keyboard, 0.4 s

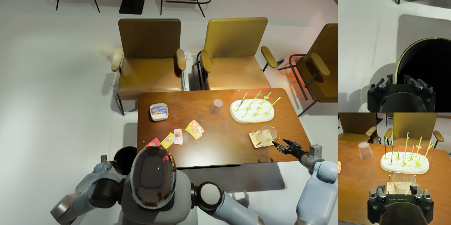R 647 977 376, -14 67 73, 98 0 19, 67. L -435 1546 403, 2 90 43, 99 -8 13, 29. Camera 1778, 1 87 50, 100 -2 0

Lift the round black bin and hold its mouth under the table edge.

R> x1 L> f8 w3 x4
